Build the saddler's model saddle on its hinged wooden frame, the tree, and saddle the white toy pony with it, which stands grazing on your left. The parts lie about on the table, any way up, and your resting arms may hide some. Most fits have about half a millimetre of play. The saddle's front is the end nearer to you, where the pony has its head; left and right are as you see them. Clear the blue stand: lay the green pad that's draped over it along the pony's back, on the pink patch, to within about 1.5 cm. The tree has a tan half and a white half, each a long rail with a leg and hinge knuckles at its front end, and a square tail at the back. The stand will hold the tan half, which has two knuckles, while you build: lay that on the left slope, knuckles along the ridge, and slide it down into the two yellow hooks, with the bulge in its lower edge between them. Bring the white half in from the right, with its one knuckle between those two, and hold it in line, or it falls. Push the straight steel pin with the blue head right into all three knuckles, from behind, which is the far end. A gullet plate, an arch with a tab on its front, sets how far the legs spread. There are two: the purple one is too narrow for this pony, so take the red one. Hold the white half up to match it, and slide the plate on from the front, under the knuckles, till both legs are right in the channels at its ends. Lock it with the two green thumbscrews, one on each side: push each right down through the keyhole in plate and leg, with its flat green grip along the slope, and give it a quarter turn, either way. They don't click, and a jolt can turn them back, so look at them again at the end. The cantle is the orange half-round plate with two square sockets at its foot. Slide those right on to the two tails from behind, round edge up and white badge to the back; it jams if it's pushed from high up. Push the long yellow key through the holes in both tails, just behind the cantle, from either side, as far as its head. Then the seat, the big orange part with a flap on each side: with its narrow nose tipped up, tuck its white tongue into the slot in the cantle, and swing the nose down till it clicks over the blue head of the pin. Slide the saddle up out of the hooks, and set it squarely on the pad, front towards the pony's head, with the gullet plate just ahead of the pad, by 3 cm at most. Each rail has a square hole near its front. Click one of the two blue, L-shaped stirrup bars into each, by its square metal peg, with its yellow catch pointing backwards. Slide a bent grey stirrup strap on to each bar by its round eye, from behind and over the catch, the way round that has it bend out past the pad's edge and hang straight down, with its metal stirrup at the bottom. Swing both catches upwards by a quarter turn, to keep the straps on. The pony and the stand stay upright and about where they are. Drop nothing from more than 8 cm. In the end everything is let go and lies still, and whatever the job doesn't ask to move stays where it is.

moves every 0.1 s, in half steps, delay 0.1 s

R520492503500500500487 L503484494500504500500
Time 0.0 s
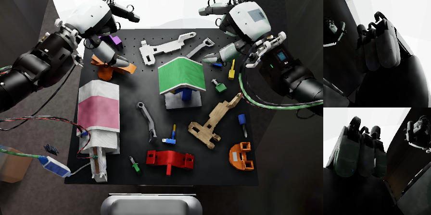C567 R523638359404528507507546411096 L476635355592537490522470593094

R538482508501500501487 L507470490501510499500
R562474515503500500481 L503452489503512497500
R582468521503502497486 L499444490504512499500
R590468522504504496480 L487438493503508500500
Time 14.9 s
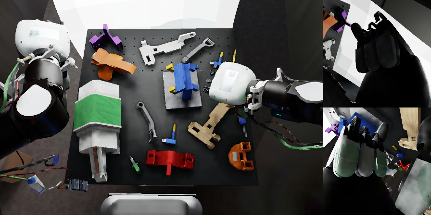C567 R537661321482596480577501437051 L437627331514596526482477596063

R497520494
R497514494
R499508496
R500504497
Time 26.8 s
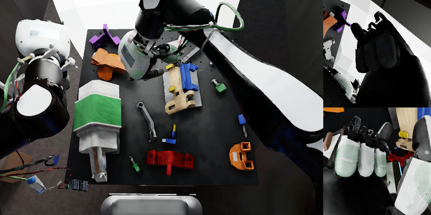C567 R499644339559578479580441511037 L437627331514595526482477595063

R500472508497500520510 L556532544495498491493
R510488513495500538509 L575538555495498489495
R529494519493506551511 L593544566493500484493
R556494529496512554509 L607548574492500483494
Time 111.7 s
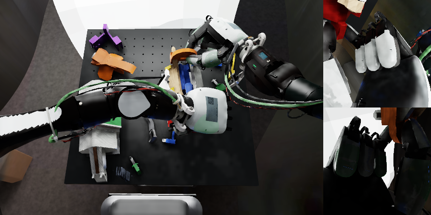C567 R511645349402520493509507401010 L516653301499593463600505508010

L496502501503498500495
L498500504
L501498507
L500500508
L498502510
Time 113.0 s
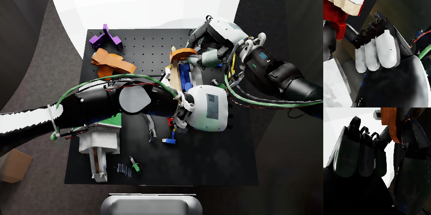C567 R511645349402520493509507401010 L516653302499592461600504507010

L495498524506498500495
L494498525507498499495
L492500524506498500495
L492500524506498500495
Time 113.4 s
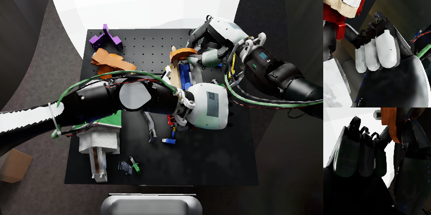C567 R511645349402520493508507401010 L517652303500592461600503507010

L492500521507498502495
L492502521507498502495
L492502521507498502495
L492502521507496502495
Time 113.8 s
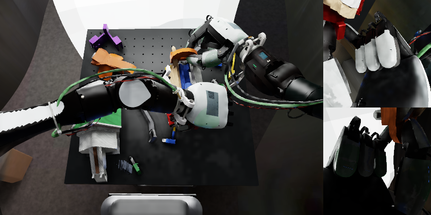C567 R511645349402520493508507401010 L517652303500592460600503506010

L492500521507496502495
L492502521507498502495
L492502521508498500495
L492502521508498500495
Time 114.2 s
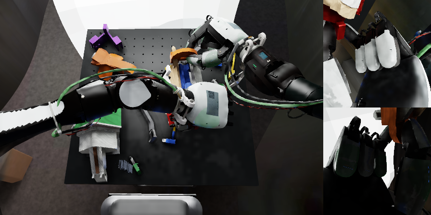C567 R511645349402520493508507401010 L517652303500592460600503506010

L492502521507496502495
L492502521507496502495
L492500521507496502495
L491500520507496502495
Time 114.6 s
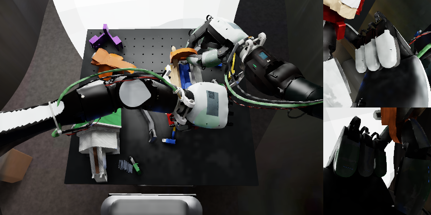C567 R511645349402520493508507401010 L517652303499592461600503506010

L492500521507496502495
L494502514507498502495
L494502508507498502495
L494500503506498500495
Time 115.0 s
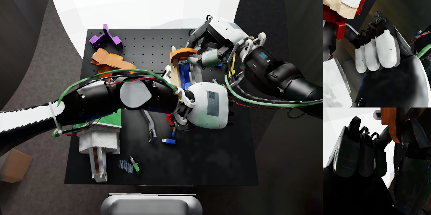C567 R511645349402520493508507401010 L517652303499592461600504507010

L494500497506498500495
L494500494
L496500490
L496500490
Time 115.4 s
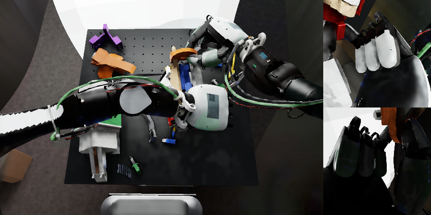C567 R511645349402520493508507401010 L517652303499593464600504508010

L495502491
L495502489
L496500487
L497500489
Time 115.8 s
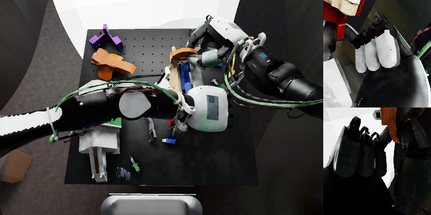C567 R511645349402520493508507401010 L516652303500594466600503509010

L496502490
L497502491
L497500491
L497500491
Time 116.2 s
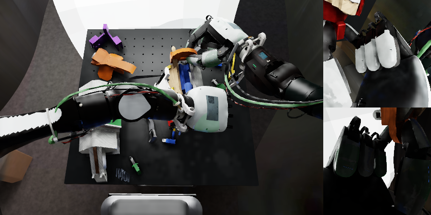C567 R511645349402520493508507401010 L516652303500594467600503509010

L496500493
L499500493
L499500493
L496500493
L497502491
L497500494
L497500494
L499500493
L499498496497504500495
L500496500499506501495
L499498501497508503495
L499498499499508501495
L499498499499508501495
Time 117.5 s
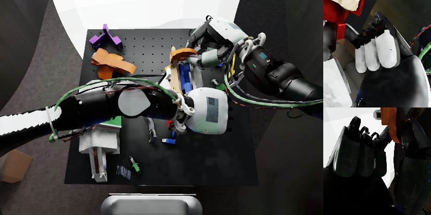C567 R511645349402520493508506401010 L516652302497594465600505504010

L499498496499508501495
L499498496499508501495
L499498499499508501495
L499498499499506501495
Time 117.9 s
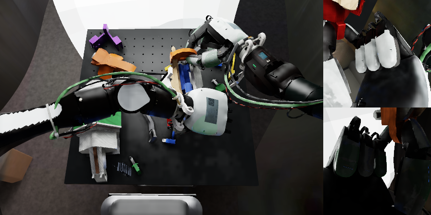C567 R511645349402520493508506401010 L515652301495593465600505499010

L499498499499506501495
hold
L499498501500504500495
L499500501500500500495
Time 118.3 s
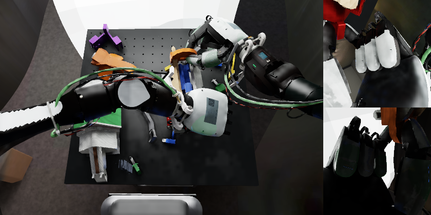C567 R511645349402520493508506401010 L515652301493593464600506495010

L497502500500494500495
hold
hold
hold
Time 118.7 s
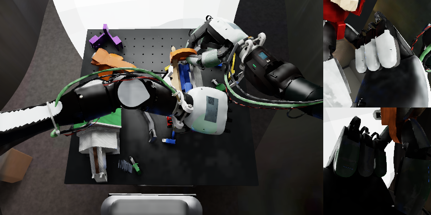C567 R511645349402520493508506401010 L515652302494593464600505498010

hold
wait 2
L497502500503500500495
L499502499506500500495
L497500503
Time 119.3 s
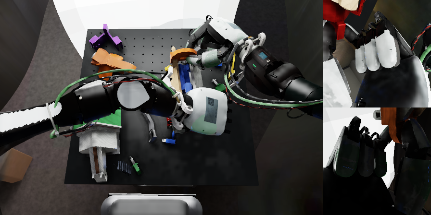C567 R511645349402520493508506401010 L515652301494593465600505498010

L497496506
L501498504
L503500503
L501496507
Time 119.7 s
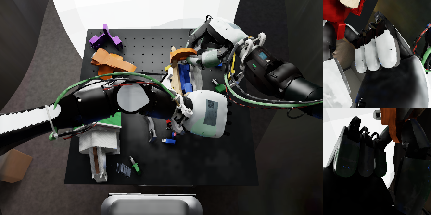C567 R511645349402520493508506401010 L515652301494594466600506497010

L500494508
L503496509
L504500507
L504498510
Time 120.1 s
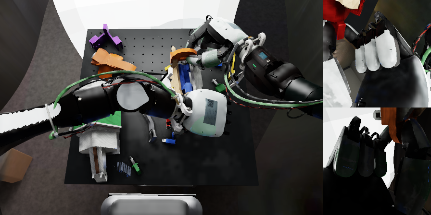C567 R511645349402520493508506401010 L515652301494594465600506497010

L504494510
L504496510
L504500510
L503498509
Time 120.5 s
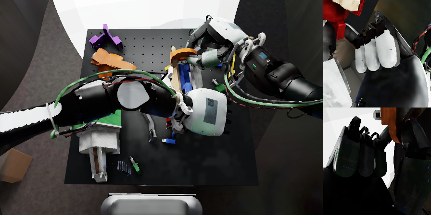C567 R511645349402520493508506401010 L515653302493594465600506497010

L503498506
L503498503
L503498503
L503498503
L503498503
L503498503
hold
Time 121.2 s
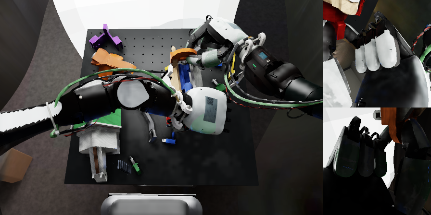C567 R511645349402520493508506401010 L515653303494594466600506497010

hold
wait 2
L501496501497500497495
L500494503494498497495
L497496506
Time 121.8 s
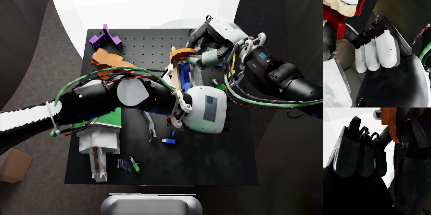C567 R511645349402520493508506401010 L515652303494594466600505497010

L497498506
L498500504
L498504504
L498500507
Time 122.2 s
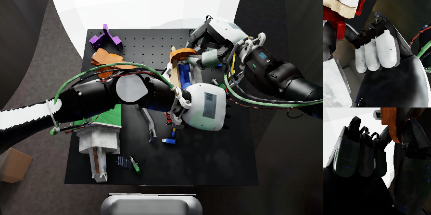C567 R511645349402520493508506401010 L515652304495593464600504498010

L498498507
L500500506
L498502507
L498500507
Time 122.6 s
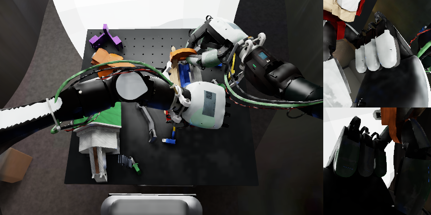C567 R511645349402520493508506401010 L515652305495593464600504498010

L500496506
L500500506
L500502506
L498500507
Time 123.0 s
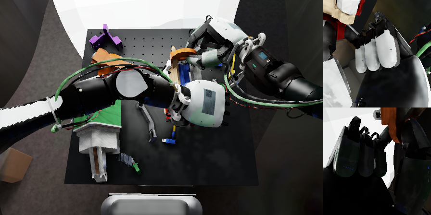C567 R511645349402520493508506401010 L515652306495593463600504498010

L498498510
L498498510
L500498508
L500498508
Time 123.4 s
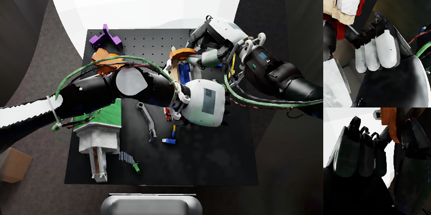C567 R511645349402520493508506401010 L515652306495593463600504498010

L500498508
L500498508
L500498508
L500498508
L498500507
L500500506
L500500506
L500500506
L498500504
L498498504
hold
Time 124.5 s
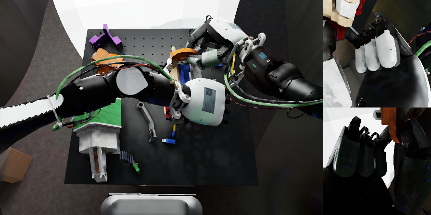C567 R511645349402520493509507401010 L515652307495593464600504498010

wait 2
L499500501501502501495
L497502503504504502495
L499502501506506503495
L499502501504504504495
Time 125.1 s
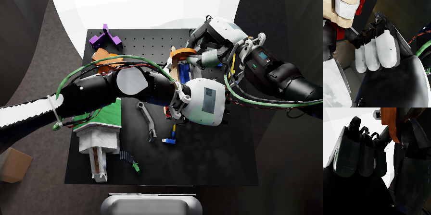C567 R511645349402520493509507401010 L515652307494594466600505497010

L497504500506506503495
L497504500507510502495
L497504500504508502495
L496506498
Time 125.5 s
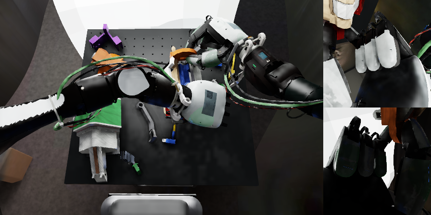C567 R511645349402520493508507401010 L514652307491595469599507492010

L496504498497498500495
L497504497497494500495
L496504498
L496504496
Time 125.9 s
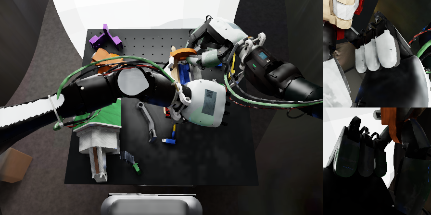C567 R511645349402520493508507401010 L514652308492595469600506494010

L496504496
L496504496
L496504496
L496504496
L496504496
L496504496
L497504497
L497504497
L497504497
L497504497
L497504497
L497502497
L497502497
L497502497
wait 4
L500502497499502501516
L501502499499502501516
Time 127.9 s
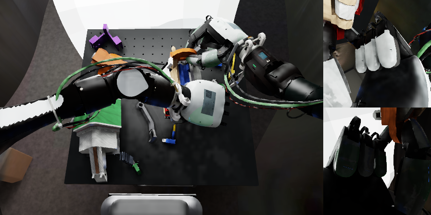C567 R511645349402520493508507401010 L514652308492595469600506495010

L501500501500500500511
L503500500500500500507
L503500497500500500506
L504500496500502500505
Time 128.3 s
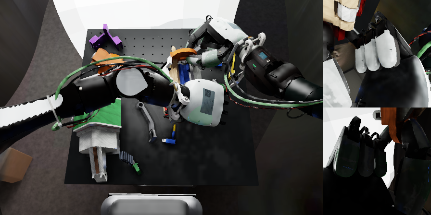C567 R511645349402520493508507401010 L513653308492595469600507495014

L504500496
L506490497
R499502501 L506480500501500499500
R499504501 L507460507
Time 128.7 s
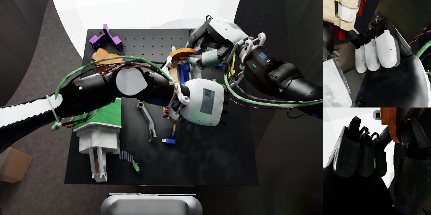C567 R511645349402520493508507401010 L513652308492595469600507495015

R500504500 L505452509
R500504500 L508460506
R500504500500500500518 L507480499
R499504499500500500518 L507494496
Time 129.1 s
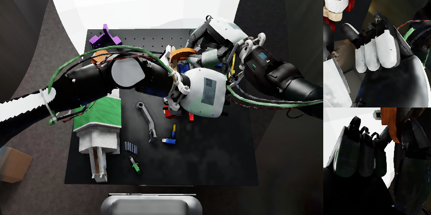C567 R511645349402520493508507401010 L513645310493595470600506496015

R499504499500500500513 L506500494
R499502499500500500507 L507500493
R500500500500500500506 L507498493
R500500500500500500505 L507498493
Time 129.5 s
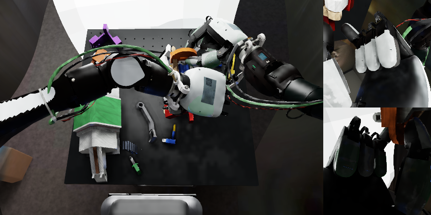C567 R511646349402520493508507401015 L513645310493595470600507496015

L509500495
R503490500 L507500496
R506480500 L507500493
R508474500 L507500493
R508472503 L507500493
R508474503 L507500493
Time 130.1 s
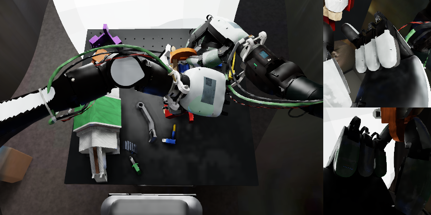C567 R512644349402521493509506401016 L513644310493595470600507496015

R508478503 L507500493
R507480502 L507500493
R506480503 L506500494
R504480502 L504500496
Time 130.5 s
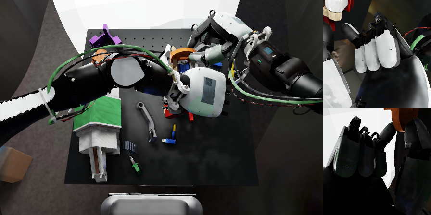C567 R513641349402521493508506401016 L513644310493595470600507496015

R504484502 L504500499
R501490501
R501494501
hold
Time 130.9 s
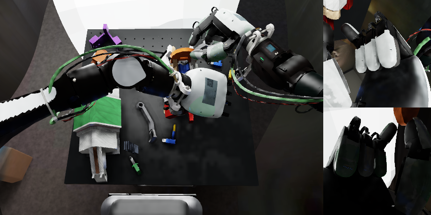C567 R514639350402521493508506401016 L514645310492595470600507495015

hold
hold
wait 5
R501490499500500500505 L500480503500500500514
R504482499500500500505 L500460506500500500514
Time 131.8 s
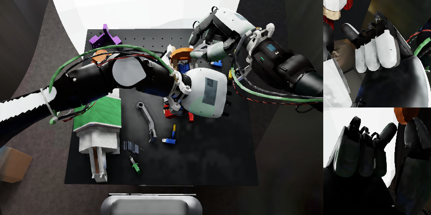C567 R514638350402521493508506401016 L514644310492595470600507495017

R519476490504498493506 L488446534507502504521
R530474482509496486505 L478446560514504509518
R556488457518492469506 L459444581518504513524
R579502438526488458506 L449440588518504516519
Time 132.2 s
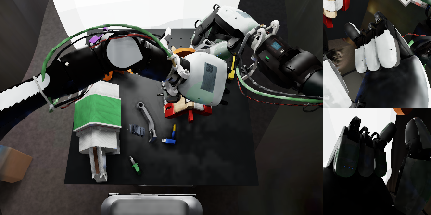C567 R516635346405528490513510401017 L510635317487596475599512493033

R588508430528486454506 L436442589515502519524
R589510434529486453505 L430448589512500519520
R582516449531486451506 L423480582510500519523
R572520459531486454506 L419508578508500520518
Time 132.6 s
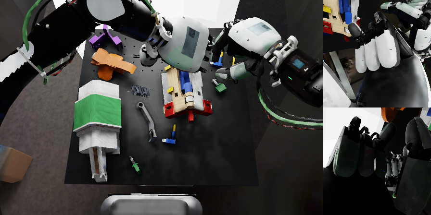C567 R529637334420559489530523407019 L498626334474596486597525493052

R563524473529484455506 L424532562504500518513
R554528481529482455505 L431544549502500517509
R550528491529480455506 L441544537500500514506
R541526491528478457506 L448540530498502513505
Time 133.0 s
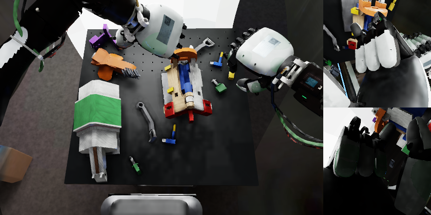C567 R540641330445583496550530419020 L484630346464593491593536493063

R537524495528476457506 L458532523500502511505
R534522498526476458505 L466526516500500508505
R528522506529474458505 L483516508
R522522512529474461505 L491508503
